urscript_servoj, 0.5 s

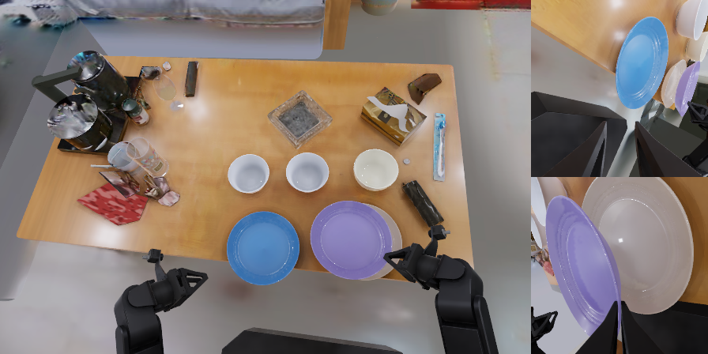R joints -12 16 12 -98 -64 -39 73, 527 -140 92, 28 64 -71, -32 -64 -70, 3. L joints -8 -20 21 108 65 27 -86, 424 311 112, 40 -58 -71, 41 -58 70, 27. Torso joints 194. Base. Camera 385 51 932, 36 15 -92, 12 -99 -11
servoj([-0.2049, 0.2794, 0.2131, -1.7034, -1.1181, -0.6866, 1.2788]) # right
rq_move(248) # right
servoj([-0.1431, -0.3505, 0.3649, 1.8934, 1.1314, 0.4754, -1.5079]) # left
rq_move(185) # left
set_torso([0.194])
set_base([0.000, 0.000, 0.0000])

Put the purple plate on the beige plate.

servoj([-0.2070, 0.3503, 0.2025, -1.6240, -1.2036, -0.6061, 1.2226]) # right
rq_move(255) # right
rq_move(186) # left
set_base([0.000, 0.000, -0.0009])
